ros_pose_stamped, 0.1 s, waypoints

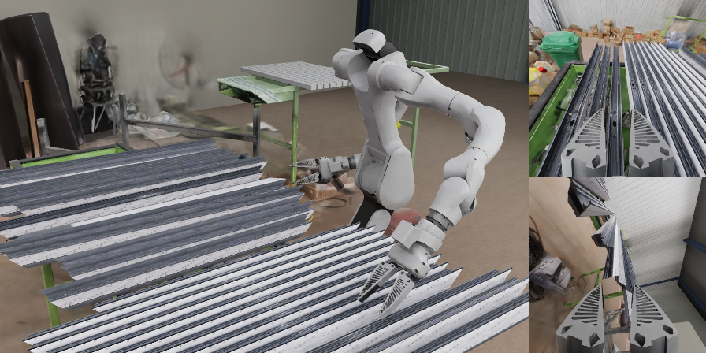R 127 -354 155, 94 -28 -18, 7 -35 93, 66. L 392 737 226, 71 10 -70, 22 -97 8, 60. Camera 1019 1682 955, -33 -88 -34, -94 35 0
right_pose: {position: {x: 0.1266, y: -0.3538, z: 0.1552}, orientation: {x: 0.680, y: 0.354, z: 0.460, w: 0.448}}
right_gripper: {position: 0.0661}
left_pose: {position: {x: 0.3925, y: 0.7370, z: 0.2262}, orientation: {x: -0.915, y: -0.118, z: -0.387, w: 0.004}}
left_gripper: {position: 0.0599}

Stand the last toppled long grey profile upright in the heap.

right_pose: {position: {x: 0.1422, y: -0.3550, z: 0.1501}, orientation: {x: 0.681, y: 0.354, z: 0.459, w: 0.447}}
right_gripper: {position: 0.0669}
left_pose: {position: {x: 0.3925, y: 0.7370, z: 0.2262}, orientation: {x: -0.915, y: -0.118, z: -0.386, w: 0.002}}
left_gripper: {position: 0.0614}
